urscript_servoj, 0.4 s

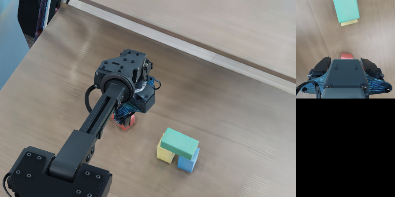R joints 8 16 11 0 64 111, 335 51 92, -1 0 -100, -97 22 1, 52. Camera 10 -139 851, 41 21 -89, 45 -90 0
servoj([0.1481, 0.2784, 0.1884, -0.0073, 1.1109, 1.9448])
rq_move(4)

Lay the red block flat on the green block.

servoj([0.2286, 0.3440, 0.1589, -0.0126, 1.0692, 2.0800])
rq_move(2)
